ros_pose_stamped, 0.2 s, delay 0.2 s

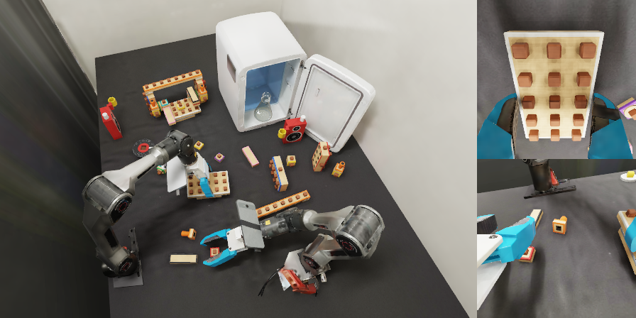R 17 41 78, -17 91 -38, 98 13 -12, 54. L 285 37 51, 0 -17 -99, 100 9 -2, 93. Camera -191 -45 1030, 51 -3 -86, -3 -100 1
right_pose: {position: {x: 0.0174, y: 0.0408, z: 0.0780}, orientation: {x: -0.573, y: -0.602, z: -0.328, w: 0.450}}
right_gripper: {position: 0.0543}
left_pose: {position: {x: 0.2849, y: 0.0373, z: 0.0506}, orientation: {x: 0.672, y: 0.736, z: -0.063, w: 0.054}}
left_gripper: {position: 0.0928}

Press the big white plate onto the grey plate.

right_pose: {position: {x: 0.0174, y: 0.0408, z: 0.0777}, orientation: {x: -0.573, y: -0.602, z: -0.328, w: 0.450}}
right_gripper: {position: 0.0549}
left_pose: {position: {x: 0.2862, y: 0.0319, z: 0.0262}, orientation: {x: 0.670, y: 0.738, z: -0.056, w: 0.056}}
left_gripper: {position: 0.0526}
